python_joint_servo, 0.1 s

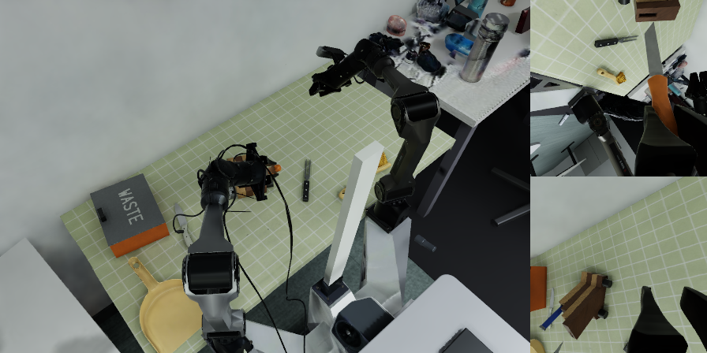R joints -24 87 -73 33 61 -15, 371 -343 232, 50 29 -82, -23 -87 -45, 33. L joints -39 80 -61 -54 47 -58, 211 -22 253, 7 -80 -60, 73 -37 57, 22. Camera -321 443 1147, 47 -39 -79, -64 -77 0
right.servo_j([-0.415, 1.526, -1.276, 0.583, 1.064, -0.256])
right.gripper.move(0.033)
left.servo_j([-0.673, 1.395, -1.060, -0.935, 0.824, -1.011])
left.gripper.move(0.022)

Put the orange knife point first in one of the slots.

left.servo_j([-0.667, 1.414, -1.051, -0.976, 0.824, -0.959])
left.gripper.move(0.011)
